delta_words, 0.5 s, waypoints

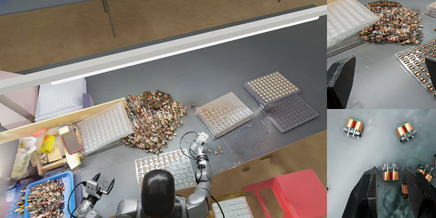R 228 1114 485, 32 85 41, 80 -1 -60, 29. L -298 952 243, 34 25 91, 94 -9 -33, 80. Camera 1133, -1 82 57, 100 1 0

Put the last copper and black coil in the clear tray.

R down 8 near 1 tipaway 0 close 1 L right 0
